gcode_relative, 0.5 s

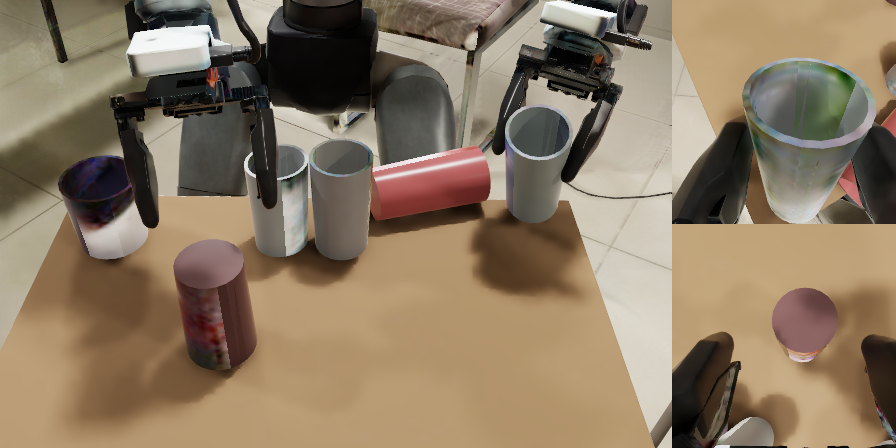R 398 -121 46, 64 7 -76, 5 -100 -6, 71. L 324 147 25, 61 -46 -65, -58 -82 4, 52. Camera 806 -57 374, -75 5 -66, 8 100 -1

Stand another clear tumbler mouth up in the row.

T1 G91 G1 X-1.6 Y0.0 Z-1.1 A-1.2 B-0.2 C0.1 S72.1
T2 G91 G1 X0.0 Y-0.2 Z-3.3 A-0.1 B-0.2 C0.1 S12.7
